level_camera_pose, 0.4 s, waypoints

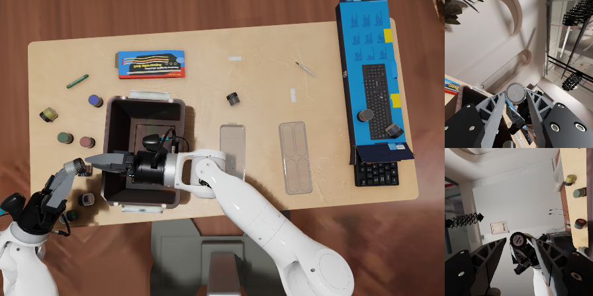R -273 618 15, -99 -10 9, -12 98 -17, 49. L -316 614 3, 60 -25 76, 37 -75 -55, 32. Camera 875, 1 100 9, 100 -1 0
R432654254401490509488598483049 L421654251560475576537425445032

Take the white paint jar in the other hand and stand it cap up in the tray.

R427653252401490509488598482009 L421654251560474575537426445000
